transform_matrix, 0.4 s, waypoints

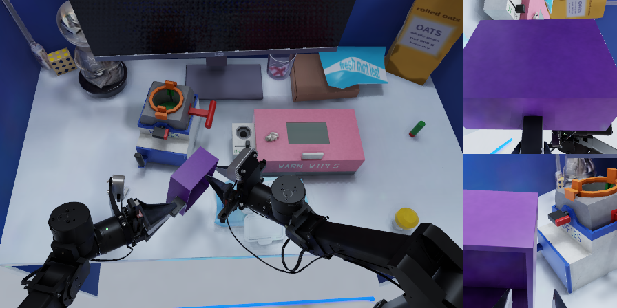R 326 24 151, 57 81 -15, 78 -59 -21, 29. L 242 111 176, 45 -86 -24, 10 -21 97, 14. Camera 7 20 851, 46 -5 -89, -6 -100 2
right matrix: 0.261 0.779 0.571 0.326 -0.002 -0.591 0.807 0.024 0.965 -0.212 -0.152 0.151; gripper: 0.029
left matrix: 0.886 0.100 0.454 0.242 0.464 -0.213 -0.860 0.111 0.011 0.972 -0.235 0.176; gripper: 0.014

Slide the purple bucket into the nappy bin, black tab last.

right matrix: 0.263 0.782 0.565 0.330 0.003 -0.586 0.810 0.029 0.965 -0.211 -0.157 0.150; gripper: 0.028
left matrix: 0.890 0.099 0.446 0.242 0.457 -0.205 -0.866 0.111 0.005 0.974 -0.227 0.176; gripper: 0.000
